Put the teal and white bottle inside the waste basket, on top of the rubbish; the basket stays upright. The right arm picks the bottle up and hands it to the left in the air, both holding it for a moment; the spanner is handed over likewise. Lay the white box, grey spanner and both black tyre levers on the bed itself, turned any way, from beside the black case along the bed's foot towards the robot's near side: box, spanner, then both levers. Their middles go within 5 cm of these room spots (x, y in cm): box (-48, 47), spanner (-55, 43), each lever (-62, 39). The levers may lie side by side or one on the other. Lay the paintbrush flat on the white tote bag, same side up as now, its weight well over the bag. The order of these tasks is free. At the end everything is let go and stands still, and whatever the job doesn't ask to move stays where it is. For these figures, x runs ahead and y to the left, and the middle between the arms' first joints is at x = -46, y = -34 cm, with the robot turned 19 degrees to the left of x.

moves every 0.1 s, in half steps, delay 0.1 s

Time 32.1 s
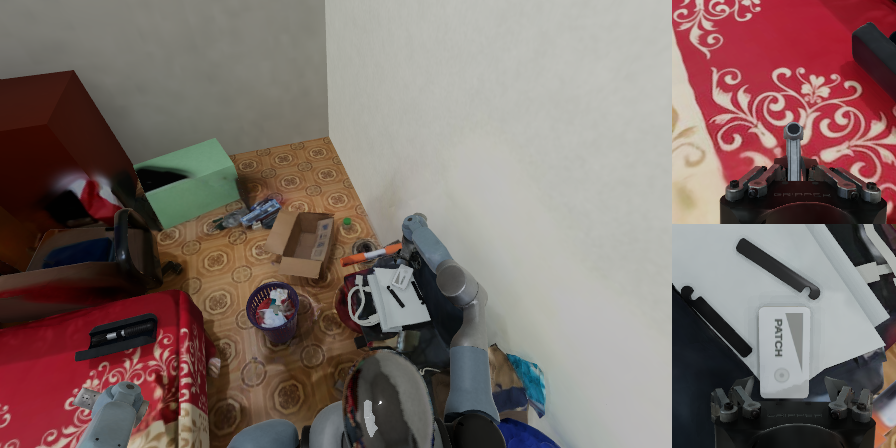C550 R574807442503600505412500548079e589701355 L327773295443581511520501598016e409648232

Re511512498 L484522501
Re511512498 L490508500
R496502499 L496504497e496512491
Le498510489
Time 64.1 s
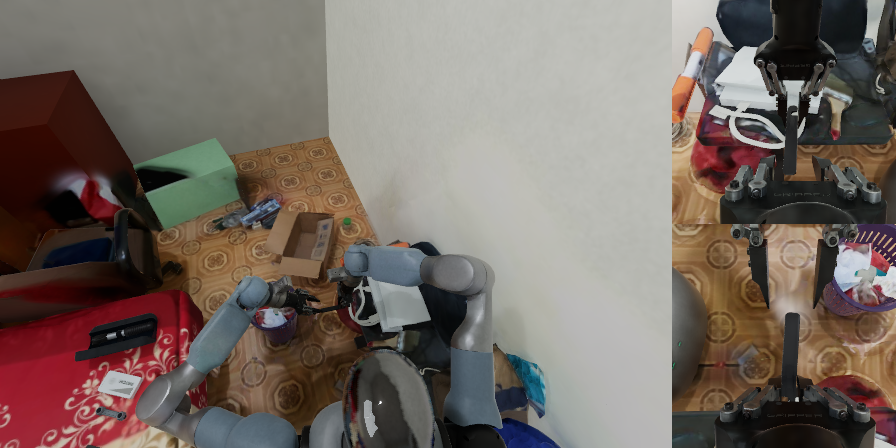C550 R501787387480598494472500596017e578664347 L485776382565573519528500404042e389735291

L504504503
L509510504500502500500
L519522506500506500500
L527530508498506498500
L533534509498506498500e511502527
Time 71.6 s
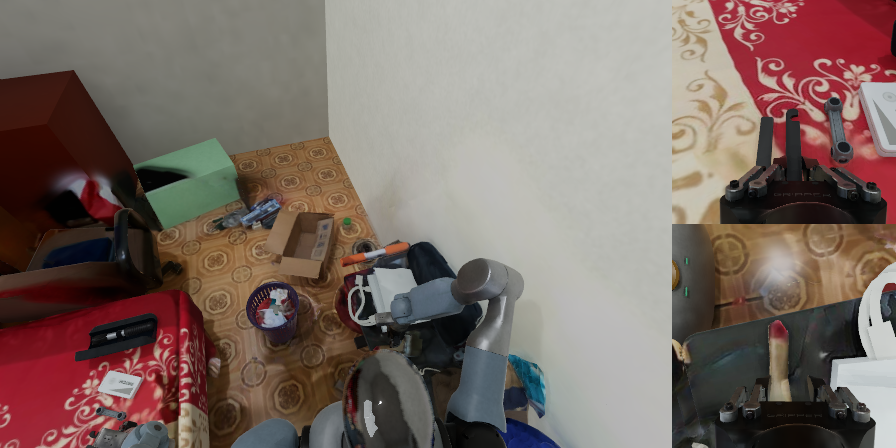C550 R552825365495600500490499600041e595670346 L335779278430571513518500598018e412654218

R512530482 L500512500
R504528491 L500508500
R500520498 L500504502500500500515
R500514500 L500502502500500500515
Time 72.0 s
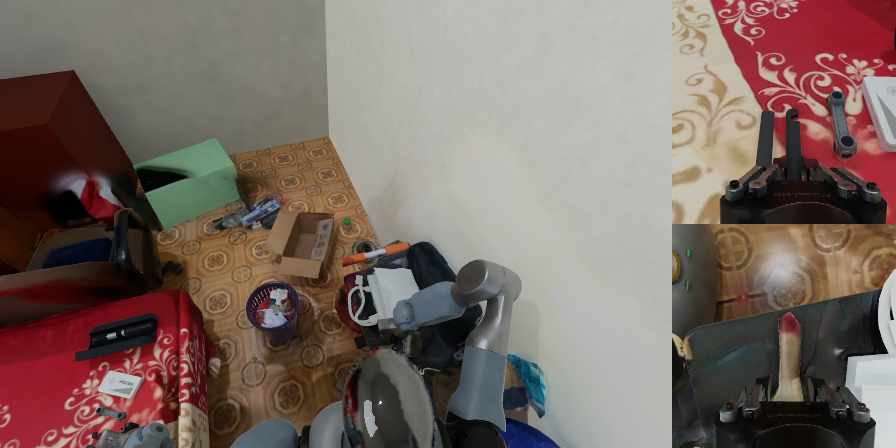C550 R553831363495600499490500600041e596674348 L335781278430571513518500598019e411655218

R500506500500500500468 L498500500500500500513
R500502500500500500468
R500500500500500500477
R500500500500500502484
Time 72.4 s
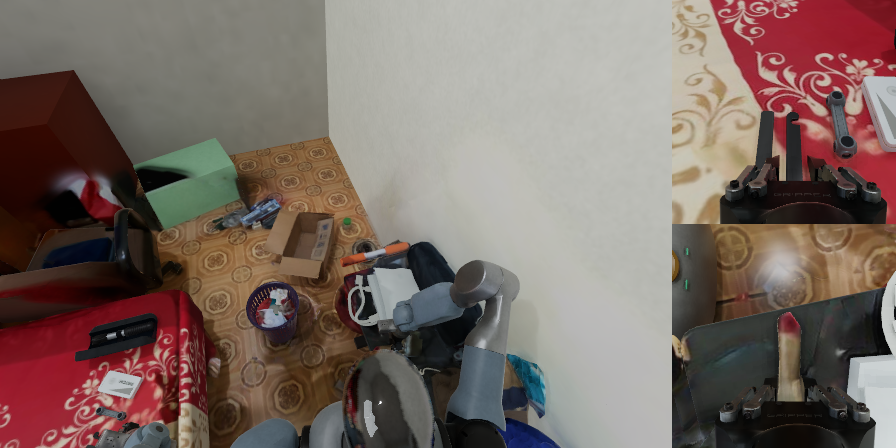C550 R553831363495600499490500600025e596675348 L335780278430571513518500598032e411655219

R500500500500500502484
R500500500500500500484
L504492501
L506486501
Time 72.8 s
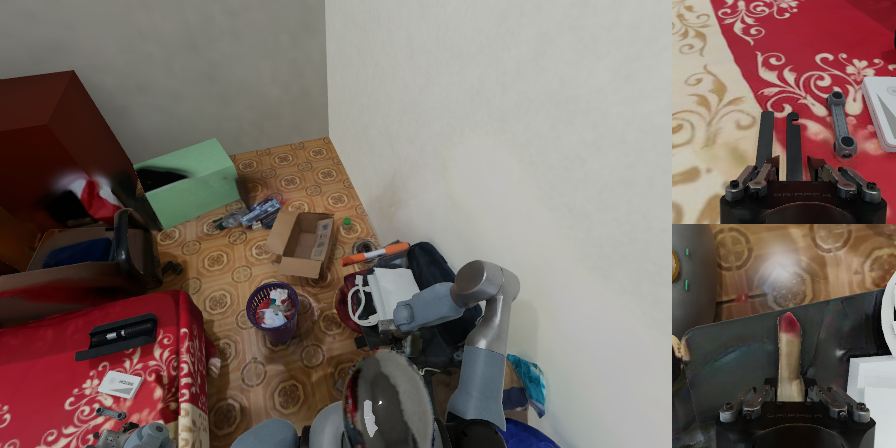C550 R553831363495600500490500599025e596675348 L335780278430571513518500598032e412655218

L513470499
L517458497
R500490498 L521444496
R501482496 L525438497
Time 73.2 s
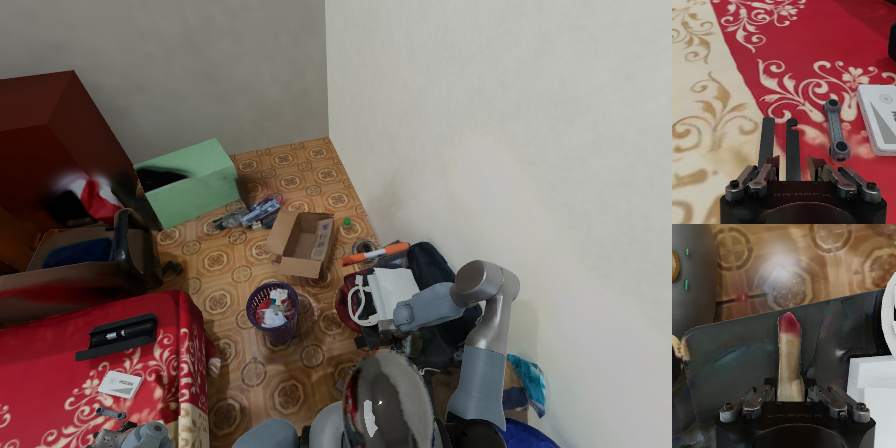C550 R553831363495600500490500599025e596673347 L338772278431571513518500598032e418651215

R502462492 L523442497
R502446488 L521450498
R502430488 L515466497
R503422486 L509478498
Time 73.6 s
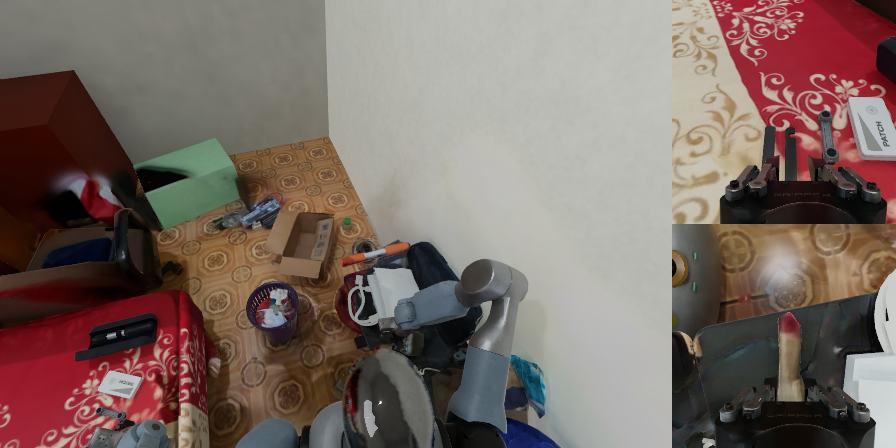C550 R554821361495600500490500599025e597666343 L342762277430570513518500598032e428646212

R504420501500506500490e498428459 L506490499
R505424513500512500490e490434459 L502496500
R505440546502520500490
R505456564500526500490 Le501512488
